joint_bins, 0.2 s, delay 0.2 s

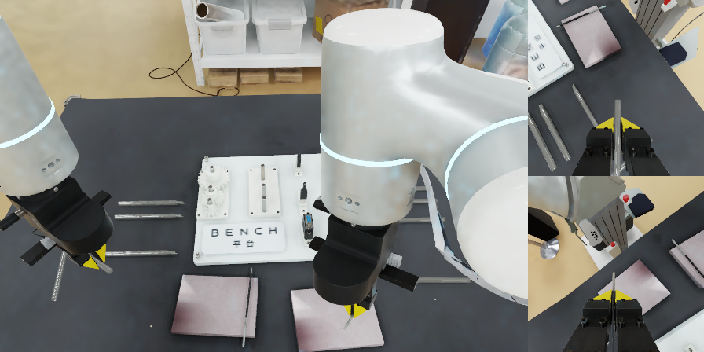R joints 17 -41 17 122 -38 19 -71, 381 -99 92, -28 -5 -96, 55 81 -20, 2. L joints 17 -20 -13 113 54 26 93, 470 293 73, -7 -8 -99, -83 55 2, 8. Camera 182 24 592, 66 0 -75, -1 -100 -1

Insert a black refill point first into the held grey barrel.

118 137 126 123 159 147 165 0 125 131 135 140 120 153 53 0
